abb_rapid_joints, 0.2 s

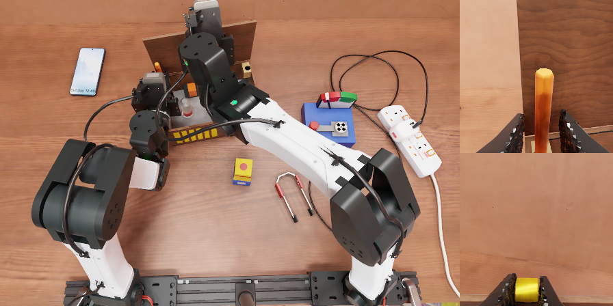R joints 42 117 92 7 31 9, 513 77 272, 96 16 -21, 17 -99 1, 17. L joints -12 115 38 76 -12 0, 484 181 142, 100 -1 -3, 0 -100 0, 25. Camera 65 30 792, 32 -1 -95, -3 -100 0
T_ROB_R: MoveAbsJ [42.1,117.1,92.5,7.0,30.6,9.0], vmax, fine, tool0;
T_ROB_R: g_MoveTo 16.7;
T_ROB_L: MoveAbsJ [-11.9,115.3,37.8,75.7,-12.3,0.0], vmax, fine, tool0;
T_ROB_L: g_MoveTo 25.5;

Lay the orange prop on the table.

T_ROB_R: g_MoveTo 10.2;
T_ROB_L: g_MoveTo 4.0;
